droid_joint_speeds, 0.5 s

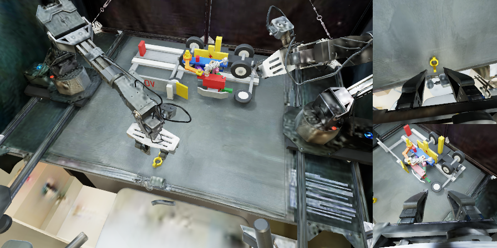R joints 23 -46 52 -45 70 80, 55 -243 213, 50 50 -70, 71 -71 0, 44. L joints -28 34 -15 1 70 -110, -245 26 55, 1 -2 -100, -16 -99 2, 43. Camera -563 -161 708, 57 15 -81, 25 -97 -1

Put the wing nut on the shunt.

[0.00, 0.00, 0.00, 0.00, 0.00, 0.00, 0.25, 0.00, -0.01, 0.01, 0.00, 0.00, 0.00, 0.26]
